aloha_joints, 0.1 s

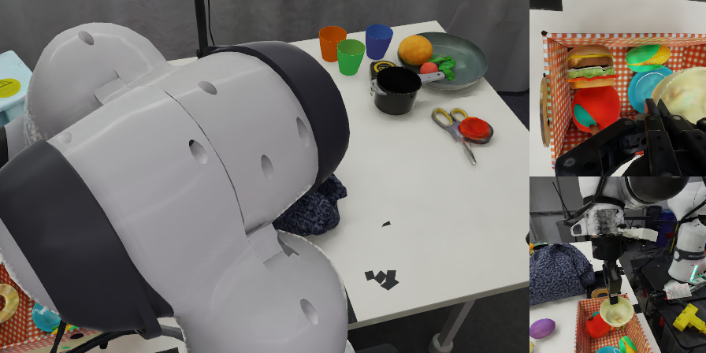R joints 27 -5 -1 -153 27 151 0, 379 213 176, -2 24 -97, -5 97 24, 4. Camera -175 33 965, 64 -17 -75, -25 -97 0
[0.472, -0.094, -0.021, -2.664, 0.463, 2.628, -0.002, 0.05]

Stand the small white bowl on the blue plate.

[0.482, -0.043, -0.002, -2.605, 0.454, 2.642, 0.075, 0.00]
